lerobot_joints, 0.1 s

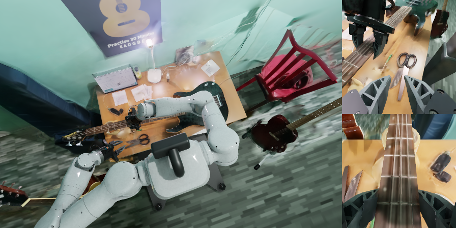R joints -36 -80 -3 -82 45 37 12, 327 201 64, 4 60 -80, 100 -7 0, 53. L joints 16 21 32 -117 -32 -13 -37, 195 272 131, 25 -67 -70, -94 -35 0, 23. Camera 17 8 1245, 23 -7 -97, -31 -95 -1
{"right_j1.pos": -35.9, "right_j2.pos": -79.6, "right_j3.pos": -2.7, "right_j4.pos": -81.8, "right_j5.pos": 45.4, "right_j6.pos": 37.0, "right_j7.pos": 12.2, "right_grip.pos": 68, "left_j1.pos": 15.9, "left_j2.pos": 20.7, "left_j3.pos": 32.0, "left_j4.pos": -116.9, "left_j5.pos": -32.0, "left_j6.pos": -12.9, "left_j7.pos": -37.4, "left_grip.pos": 29}

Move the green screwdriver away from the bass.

{"right_j1.pos": -35.6, "right_j2.pos": -79.5, "right_j3.pos": -2.6, "right_j4.pos": -82.3, "right_j5.pos": 45.6, "right_j6.pos": 37.3, "right_j7.pos": 12.1, "right_grip.pos": 100, "left_j1.pos": 15.9, "left_j2.pos": 20.7, "left_j3.pos": 32.0, "left_j4.pos": -116.9, "left_j5.pos": -32.0, "left_j6.pos": -12.9, "left_j7.pos": -37.4, "left_grip.pos": 29}
